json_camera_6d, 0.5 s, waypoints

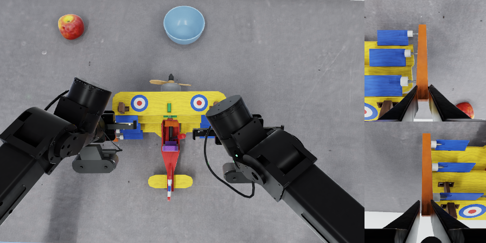R 107 -2 632, 0 -27 96, -100 2 1, 12. L -175 1 648, 1 -9 100, -100 0 1, 13. Camera 766, 0 -32 -95
{"right": {"position": [0.107, -0.002, 0.632], "rotation": [0.020, 0.963, 0.267, -1.000, 0.018, 0.010], "gripper": 0.012}, "left": {"position": [-0.175, 0.001, 0.648], "rotation": [0.002, 0.996, 0.087, -1.000, 0.001, 0.013], "gripper": 0.013}}

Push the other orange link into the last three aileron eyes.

{"right": {"position": [0.107, -0.002, 0.632], "rotation": [0.020, 0.964, 0.267, -1.000, 0.018, 0.009], "gripper": 0.000}, "left": {"position": [-0.161, 0.001, 0.647], "rotation": [-0.004, 0.996, 0.087, -1.000, -0.006, 0.021], "gripper": 0.001}}
